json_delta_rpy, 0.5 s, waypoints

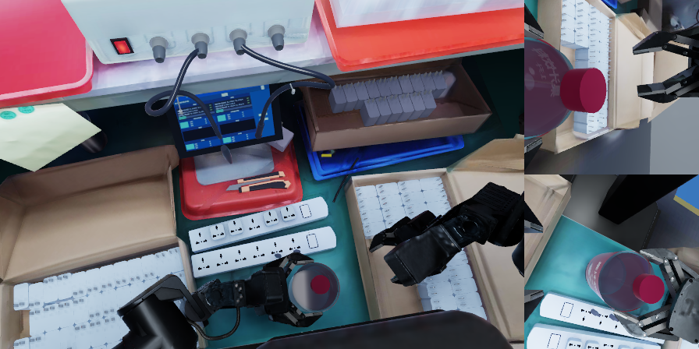R 212 -185 265, -15 36 -92, 91 40 1, 55. L 188 -57 200, -3 -93 -36, -100 2 1, 90. Camera 167 51 918, 35 -5 -94, -14 -99 0

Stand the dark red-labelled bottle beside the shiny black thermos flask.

{"right": {"position": {"x": 8.9, "y": -42.1, "z": 3.5}, "rotation": {"roll": 1.4, "pitch": 1.0, "yaw": -4.0}}, "left": {"position": {"x": 38.3, "y": 42.6, "z": 78.0}, "rotation": {"roll": -2.4, "pitch": -2.6, "yaw": 13.8}, "grip": 0.46}}
